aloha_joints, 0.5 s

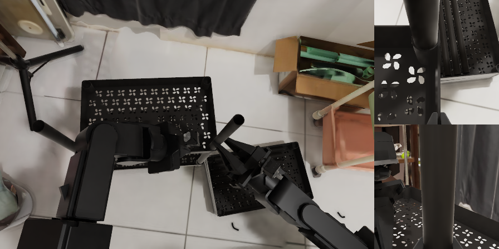R joints -28 4 49 -78 -23 -2 -2, 510 127 392, 70 70 11, 71 -71 1, 17. L joints 58 -34 -56 50 28 -79 -13, 504 197 325, -1 -69 -73, -100 1 1, 2. Camera 396 250 946, 27 -10 -96, -8 -99 8
[1.010, -0.589, -0.983, 0.880, 0.483, -1.379, -0.225, 0.02, -0.497, 0.070, 0.863, -1.354, -0.398, -0.039, -0.039, 0.17]

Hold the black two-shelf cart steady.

[1.009, -0.587, -0.983, 0.882, 0.483, -1.373, -0.223, 0.00, -0.487, 0.077, 0.853, -1.352, -0.397, -0.034, -0.027, 0.00]
